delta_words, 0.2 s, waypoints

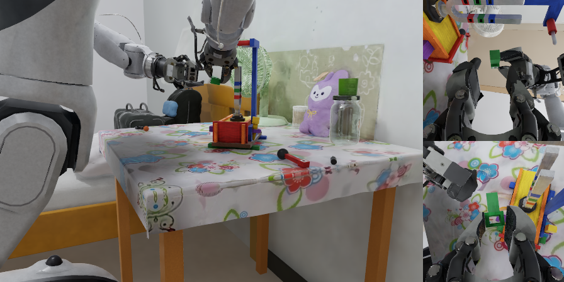R 14 6 911, -8 55 83, 99 14 0, 26. L -32 11 970, 85 19 -49, 16 -98 -11, 32. Camera 207, 0 20 98, 100 0 0

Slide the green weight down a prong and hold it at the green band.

R right 0 close 11 L right 7 down 2 near 5 tipaway 0 open 1
